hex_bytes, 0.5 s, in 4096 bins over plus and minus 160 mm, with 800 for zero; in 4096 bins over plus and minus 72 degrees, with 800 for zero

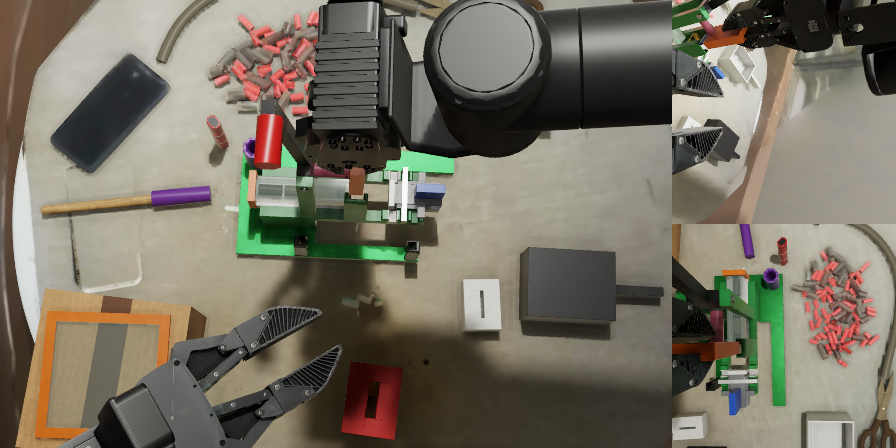R 20 793 228, 0 100 5, 100 0 -4, 14. L -16 725 56, 80 34 49, 52 0 -85, 30. Camera 1005, 0 98 21, 100 0 0

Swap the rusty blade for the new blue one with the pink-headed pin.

7EE80593E7FF800800FFF800800800800800800B7B
